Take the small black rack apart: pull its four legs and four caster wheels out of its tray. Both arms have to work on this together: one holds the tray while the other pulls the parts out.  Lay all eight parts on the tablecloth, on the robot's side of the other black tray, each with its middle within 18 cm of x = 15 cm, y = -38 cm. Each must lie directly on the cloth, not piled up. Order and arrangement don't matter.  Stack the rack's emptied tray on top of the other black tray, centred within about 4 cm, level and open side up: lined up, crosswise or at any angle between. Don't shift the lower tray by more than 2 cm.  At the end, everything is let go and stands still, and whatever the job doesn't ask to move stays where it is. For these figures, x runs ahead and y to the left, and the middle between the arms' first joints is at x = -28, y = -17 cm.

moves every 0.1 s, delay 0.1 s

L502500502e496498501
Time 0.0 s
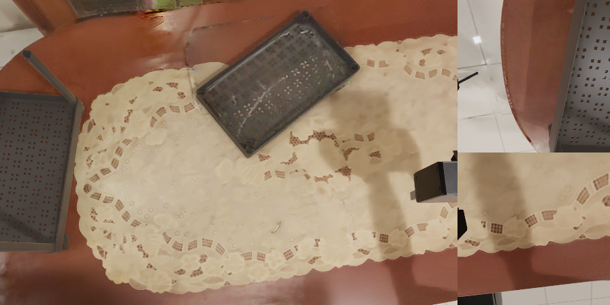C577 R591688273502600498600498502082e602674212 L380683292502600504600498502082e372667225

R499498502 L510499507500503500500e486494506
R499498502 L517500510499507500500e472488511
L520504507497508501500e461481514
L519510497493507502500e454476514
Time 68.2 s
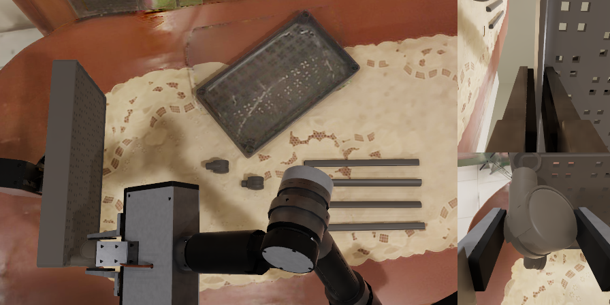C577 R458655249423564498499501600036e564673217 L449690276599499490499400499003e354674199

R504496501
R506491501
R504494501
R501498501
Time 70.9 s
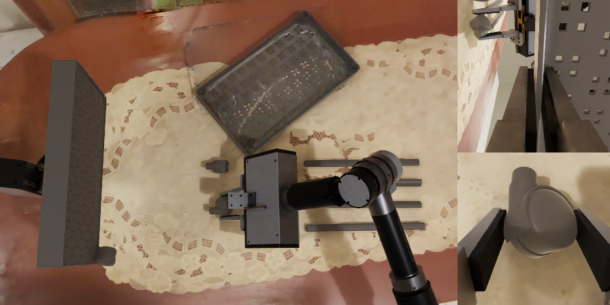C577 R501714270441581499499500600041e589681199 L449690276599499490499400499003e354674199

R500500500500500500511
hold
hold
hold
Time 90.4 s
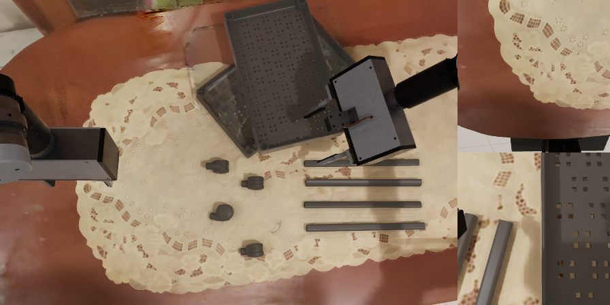C577 R541701300444582485475501597082e597667228 L446678276500599488600500500082e385653245

R500485501
R500485501
R500491501
R500497501
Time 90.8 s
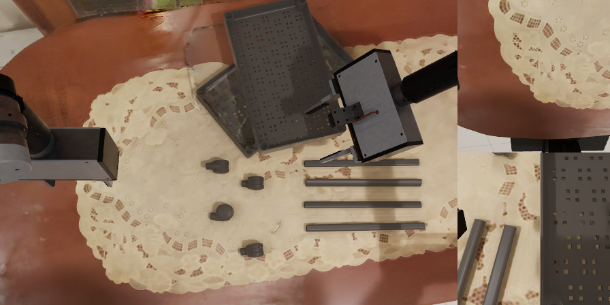C577 R542695300444582485475501597082e597666230 L446678276500599488600500500082e385653245

hold
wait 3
R518491497e513498499
R556471490e543491497
R582456484e564483494
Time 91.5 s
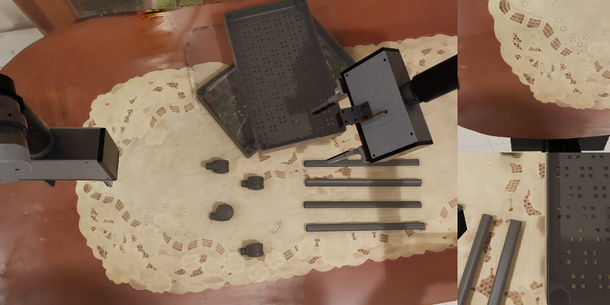C577 R551689298444581484474501597082e604664230 L446678276500599488600500500082e385653245

R571463485e555484492
R533484493e525492495
R507497499
hold
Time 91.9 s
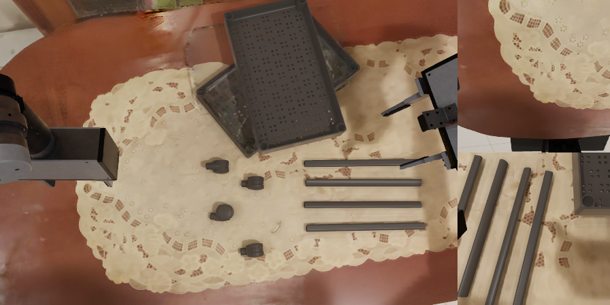C577 R570679294444581485475501597082e619660228 L446678276500599488600500500082e385653245

hold
hold
hold
hold
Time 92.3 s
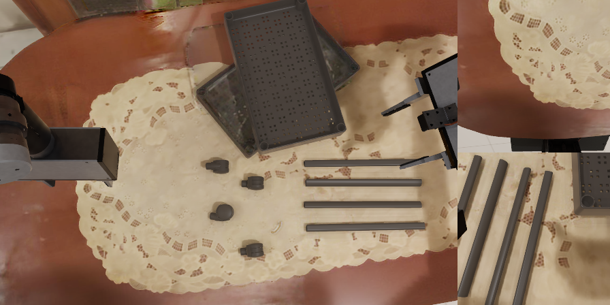C577 R570679294444581485475501597082e619660228 L446678276500599488600500500082e385653245

hold
hold
hold
hold
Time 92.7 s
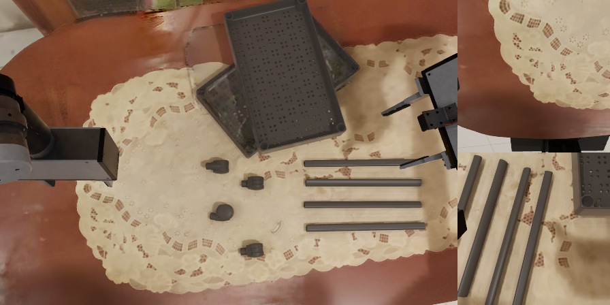C577 R570679294444581485475501597082e619660228 L446678276500599488600500500082e385653245

hold
hold
hold
hold
